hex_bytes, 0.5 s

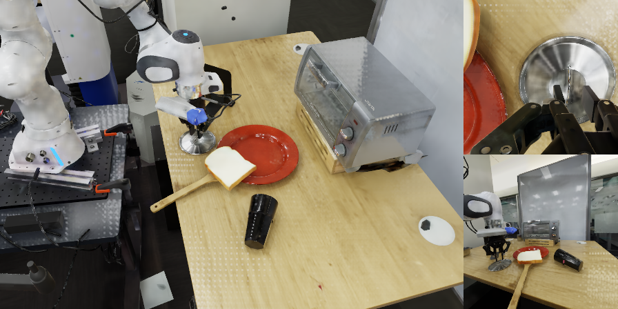R -120 857 910, 0 100 0, -88 0 48, 26. Camera 902, -1 73 69, 100 1 0

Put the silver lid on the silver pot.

7FD805880800800800B54
